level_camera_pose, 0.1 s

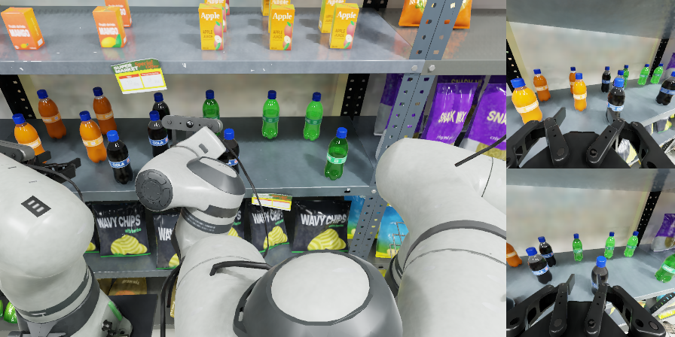R -101 538 726, 16 40 90, 99 0 -17, 50. L -465 567 707, 30 24 92, 95 -1 -31, 88. Camera 690, 1 64 77, 100 -2 0
R475634431516540590599500483050 L384642427530524592595499469088

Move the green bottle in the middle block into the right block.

R469634438516539591598500482050 L386640426534523591594500465088
